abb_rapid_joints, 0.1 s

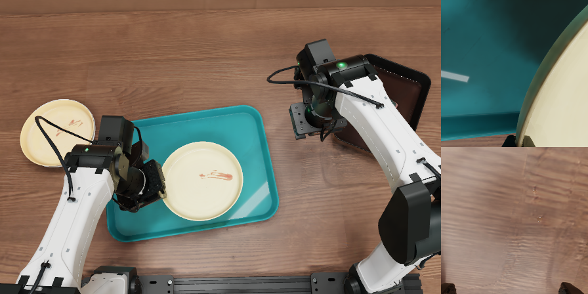R joints 16 104 87 -72 -2 7, 334 -153 130, 4 0 -100, 15 -99 0, 50. L joints -4 76 50 -63 22 -26, 201 171 106, 0 -40 -92, 36 -86 37, 3. Camera 27 41 900, 33 0 -94, -2 -100 -1
T_ROB_R: MoveAbsJ [16.0,104.4,87.0,-72.5,-1.6,7.3], vmax, fine, tool0;
T_ROB_R: g_MoveTo 49.6;
T_ROB_L: MoveAbsJ [-4.3,75.6,49.5,-63.0,21.9,-25.6], vmax, fine, tool0;
T_ROB_L: g_MoveTo 3.3;

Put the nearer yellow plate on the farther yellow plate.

T_ROB_R: g_MoveTo 49.5;
T_ROB_L: MoveAbsJ [6.5,79.8,55.1,-67.1,22.8,-13.7], vmax, fine, tool0;
T_ROB_L: g_MoveTo 0.0;
